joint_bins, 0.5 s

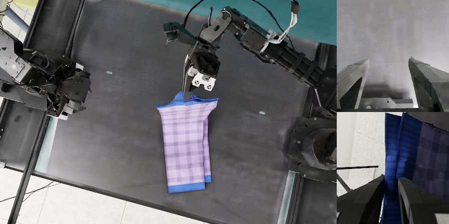R joints -22 21 -23 54 97 -24, 10 -3 307, -78 20 -59, 63 21 -75, 11. L joints -24 -47 52 11 63 -26, -50 276 183, 0 -42 -91, -100 2 -1, 43. Camera -161 1 1061, 15 4 -99, 25 -97 0

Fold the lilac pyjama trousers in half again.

106 171 102 105 121 88 0 128 128 128 128 128 128 177
